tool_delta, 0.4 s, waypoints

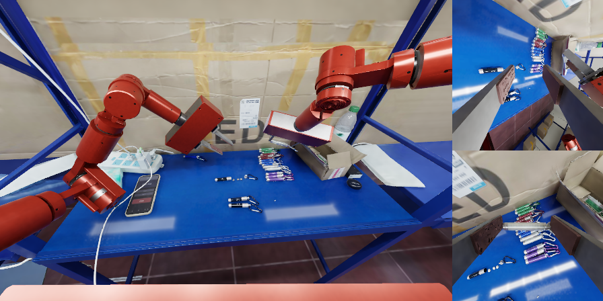R 203 320 465, 6 75 66, 95 16 -26, 72. L -5 310 416, 66 71 26, 71 -70 11, 42. Base. Head 0 38. Camera 462, 0 62 79, 100 0 0

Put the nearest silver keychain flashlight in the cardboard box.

R553542504481493545459 L500501500500499500500 B500500501
